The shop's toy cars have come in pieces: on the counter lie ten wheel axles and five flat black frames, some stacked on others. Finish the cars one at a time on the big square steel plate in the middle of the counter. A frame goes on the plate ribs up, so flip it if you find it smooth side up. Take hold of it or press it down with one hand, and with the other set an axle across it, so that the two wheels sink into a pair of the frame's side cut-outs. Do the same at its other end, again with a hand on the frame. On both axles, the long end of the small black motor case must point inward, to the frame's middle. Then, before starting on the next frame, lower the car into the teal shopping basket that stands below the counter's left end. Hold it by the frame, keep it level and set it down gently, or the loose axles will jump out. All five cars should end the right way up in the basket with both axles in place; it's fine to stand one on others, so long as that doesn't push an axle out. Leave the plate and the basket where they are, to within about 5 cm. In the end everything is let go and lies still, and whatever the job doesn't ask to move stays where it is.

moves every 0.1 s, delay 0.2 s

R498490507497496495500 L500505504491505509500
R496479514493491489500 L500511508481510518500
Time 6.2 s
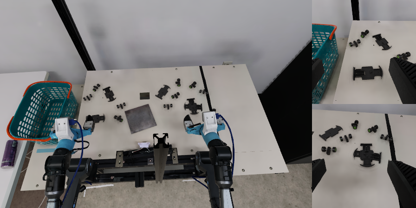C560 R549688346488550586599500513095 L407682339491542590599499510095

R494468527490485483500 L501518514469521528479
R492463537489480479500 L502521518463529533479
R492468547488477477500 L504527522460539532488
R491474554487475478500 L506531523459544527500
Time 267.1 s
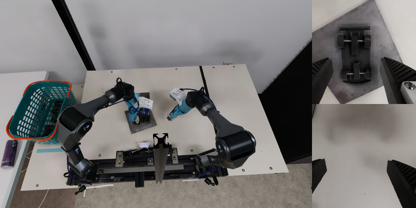C560 R526711361479595523577502563094 L478720358519598494489496401068

R499496502 L503498500
R499496503 L502498500
R499496503 L502498500
R499496502 L502498500
R499496503 L502498500
R499496502 L502498500
R499496502 L502498500
R499496502 L501498501
R499496502 L501499501
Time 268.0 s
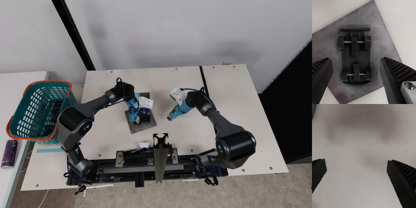C560 R526711361479595523577502563094 L478720358519598494489496401068

R499496503
R499497502
R499497502
R499497502
R500497502
R500497502
R499497502
R499497502
R499497502
R499497502
R499497502 L500502500
R500498502 L501505501
L501506501
L500509500
L499511499
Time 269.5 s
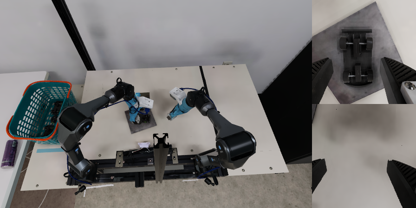C560 R526710362479595524577502563094 L479720359520598495490497401068

L498511498499499501500
L498511497
L498512497
L498511497
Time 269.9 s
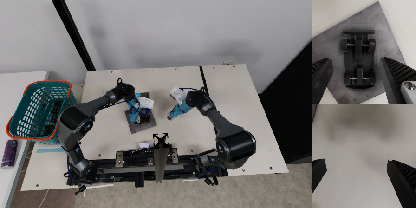C560 R526710362479595524577502563094 L479722360521598495490497401068

L499511497
L498510497
L498510497
L498510497
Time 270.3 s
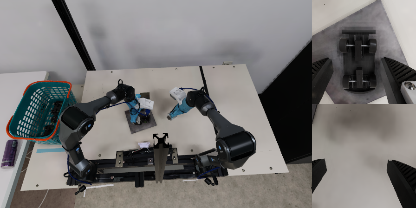C560 R526710362479595524577502563094 L479724360521598496491497400068

L498510497
L498510497
L498510497
L498510497
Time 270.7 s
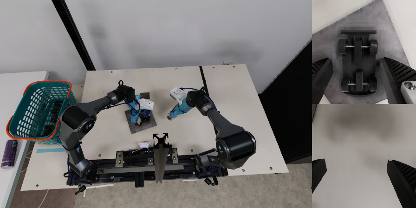C560 R526710362479595524577502563094 L479726360521598496491497400068

L498510497
L500500500500500500500
hold
L499500500
L499499500
L498499500
L498499500
L498499500500500500468
L499499500500500500468
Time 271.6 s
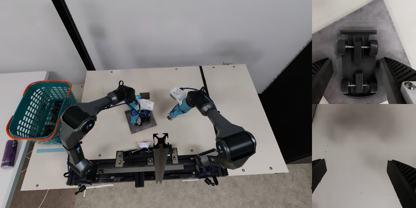C560 R526710362479595524577502563094 L479727360521598496491497400068

L498499500500500500480
L498499500500500500488
L498499501500500500488
L498499501500500500488
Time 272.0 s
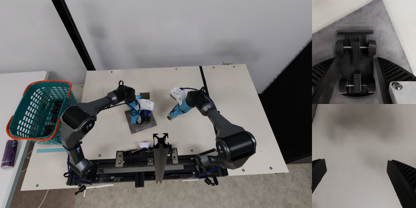C560 R526710362479595524577502563094 L479727359521598495491497400049

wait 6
L498483499500499500490
L496467500500498500490
L477462501500486500490
L457466503500474501490
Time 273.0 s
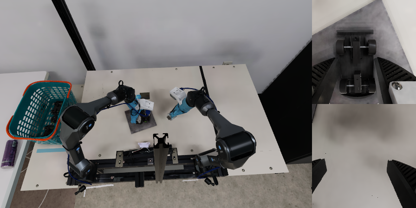C560 R526710362479595524577502563094 L480725360521598496490498400049

L437479504499462501490
L426489502498457502490
L422494501498454501490
L422494502499454501490
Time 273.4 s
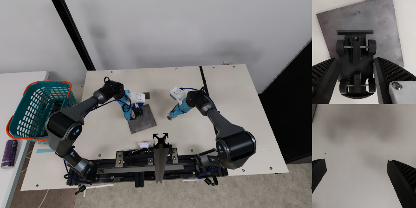C560 R526710362479595524577502563094 L467714361523597502519498402049

L423493504500453501490
L423493505501453501490
L423493505501453501490
L423493504501453501490
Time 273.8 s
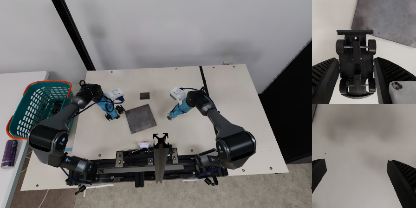C560 R526710362479595524577502563094 L441711361519598510566495425049

L423493504500454501490
L423493502500454501490
L423493501499454501490
L423491501499454501490
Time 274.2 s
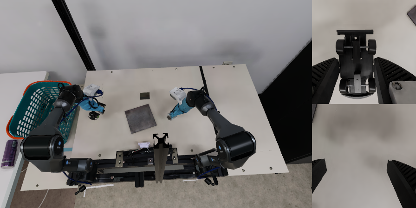C560 R526710362479595524577502563094 L416709362511598519595496469049

L422491503499459501490
L422495502499465501490
L422499501498473500490
L423501501498479500490
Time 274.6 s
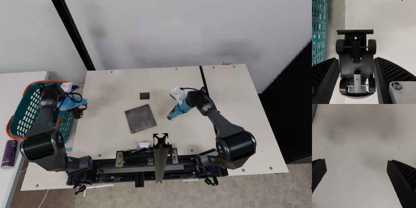C560 R526710362479595524577502563094 L391706362500598522598496518049

L423502502498482500490
L425502502498484500490
L428504502499486500490
L431507501499489500490
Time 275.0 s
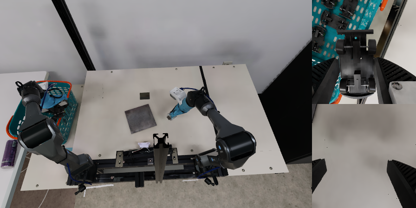C560 R526710362479595524577502563094 L365705362494598520590496543049

L447527496499506499490
L463546491499521498490
L476563488499535497490
L481571489500541497490
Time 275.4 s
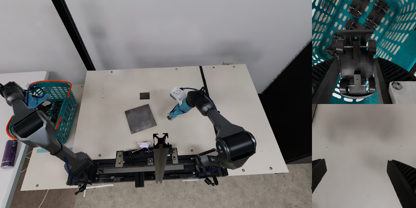C560 R526710362479595524577502563094 L344710361494598519588496548049

L490574486500537497490
L497574484500530497490
L506568483500518497490
L512563482500509497490
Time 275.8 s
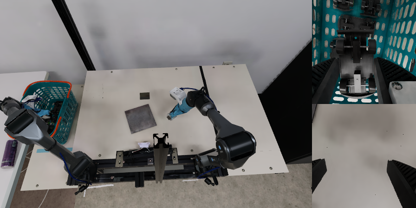C560 R526710362479595524577502563094 L339731357507598520599491509049

L513550485500503497490
L511540488
L506524493
L503513496
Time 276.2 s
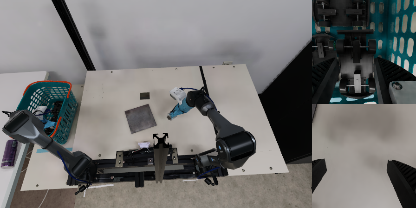C560 R526710362479595524577502563094 L343750352513597520599487498049

L501507497
L501505497
L502505497
L502504497
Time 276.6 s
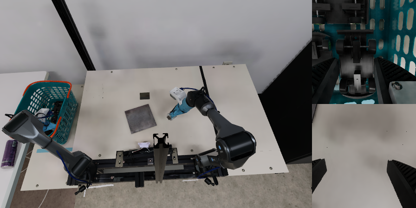C560 R526710362479595524577502563094 L344753351513597520599488497049

L503504497
L503504497
L503504498
L502504498
L502504498
L502504498
L502503498
L502503498
L502503498
L502503498
L502503498
L502503498
L502502498
L501502499
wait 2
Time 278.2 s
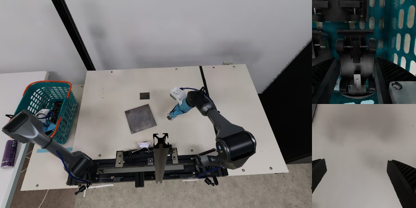C560 R526710362479595524577502563094 L344754350513597520599487498049

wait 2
L500503500
L499506500
L499507500
L499508500
L499508500
L499507500
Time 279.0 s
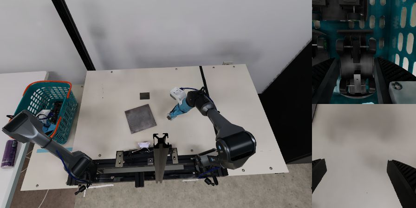C560 R526710362479595524577502563094 L344756350513597519599487498049

L500508500
L500508500
L500508500
L501507500
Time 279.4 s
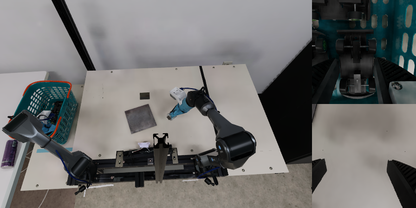C560 R526710362479595524577502563094 L344759350513597520599487498049

L501507499
L501507500
L501507500
L501507499
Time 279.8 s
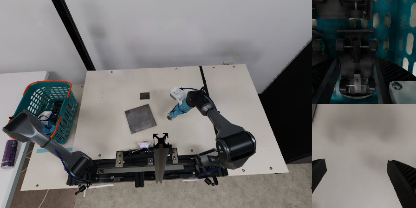C560 R526710362479595524577502563094 L344761350513597520599487498049

L501507499
L501507500
L501508500
L500500500
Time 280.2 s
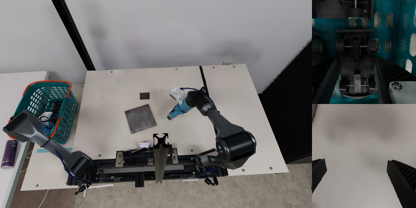C560 R526710362479595524577502563094 L344762350513597520599487498049

hold
hold
hold
L499501500500500500514
L499501500500500500509
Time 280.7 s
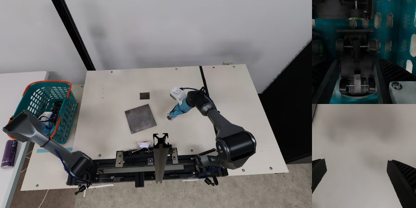C560 R526710362479595524577502563094 L344762350513597520599487498049

L499501500500500501506
hold
hold
hold
